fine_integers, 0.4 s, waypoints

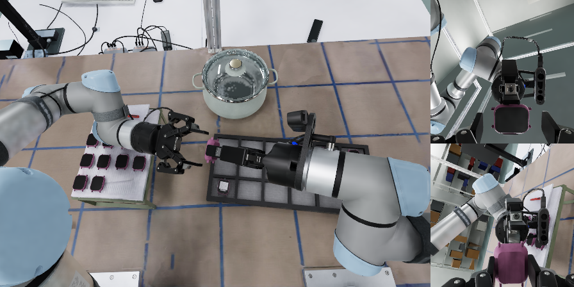R 358 -9 374, 35 88 -31, 25 -40 -88, 38. L 375 24 351, -35 -88 31, 90 -23 36, 66. Camera 178 -25 813, 41 4 -91, -2 -100 -5
35825,-928,37436,-19172,-114,-5206,3771,37540,2354,35117,12638,5390,-13374,6590

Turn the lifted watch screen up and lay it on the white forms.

35825,-928,37436,-19169,-113,-5221,1866,36290,404,37082,12651,5378,-13372,6490
